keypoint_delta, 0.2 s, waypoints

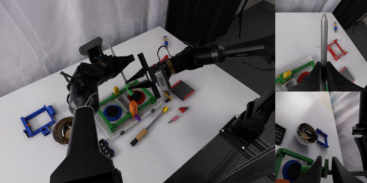R -25 466 389, -92 31 -25, -40 -70 60, 15. L -70 426 449, 24 53 81, 88 -46 4, 8. Camera 697, 0 79 61, 100 0 0

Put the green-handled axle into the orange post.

R502500501502503497498496503 L500500500493504500507497500
